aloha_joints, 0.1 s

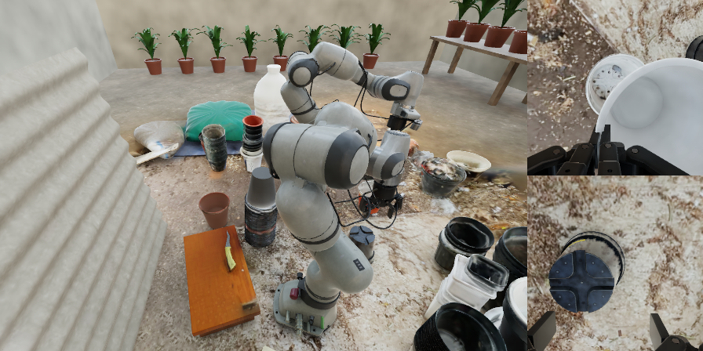R joints 34 -29 22 -157 6 126 -51, 215 -61 211, 6 -9 -99, 98 17 4, 88. L joints 6 -37 -2 -151 -15 105 39, 310 303 299, -12 -25 -96, -49 -83 27, 4. Camera -121 -803 932, -11 79 -60, 99 14 0
[0.110, -0.650, -0.043, -2.635, -0.261, 1.831, 0.677, 0.05, 0.592, -0.503, 0.387, -2.732, 0.105, 2.207, -0.889, 1.00]

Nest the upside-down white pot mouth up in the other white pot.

[0.087, -0.655, -0.078, -2.699, -0.219, 1.928, 0.645, 0.00, 0.571, -0.436, 0.467, -2.693, 0.035, 2.149, -0.793, 1.00]
